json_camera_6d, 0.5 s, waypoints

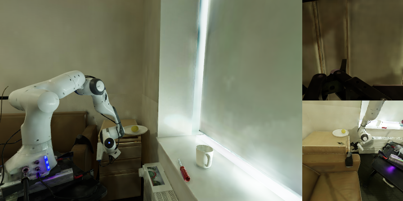R -354 472 1321, -19 51 84, -12 -86 49, 88. Camera 520, 2 -99 -14
{"arm": {"position": [-0.354, 0.472, 1.321], "rotation": [-0.975, 0.003, -0.222, -0.115, -0.863, 0.493], "gripper": 0.088}}

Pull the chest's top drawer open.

{"arm": {"position": [-0.328, 0.495, 1.200], "rotation": [-0.976, 0.013, -0.217, -0.125, -0.850, 0.512], "gripper": 0.087}}
